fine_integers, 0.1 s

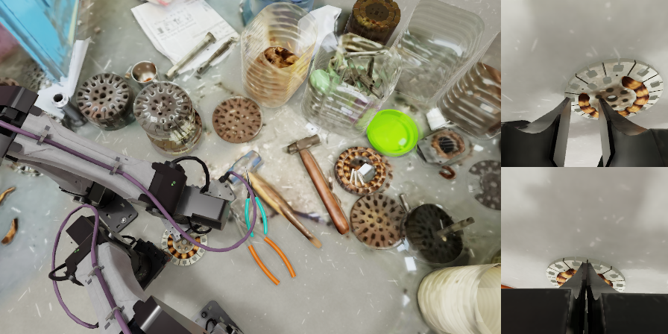R 16 2 18, 4 -14 -99, -14 98 -15, 0. L 83 36 21, 2 -3 -100, -20 -98 2, 30. Camera 114 -167 799, 23 24 -94, 72 -70 0
1560,181,1781,-2209,30958,-2294,0,8343,3580,2088,31017,-3129,348,3007

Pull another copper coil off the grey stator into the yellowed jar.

1462,83,780,-2187,30956,-2674,0,8169,3617,1484,31349,-3161,-153,3000
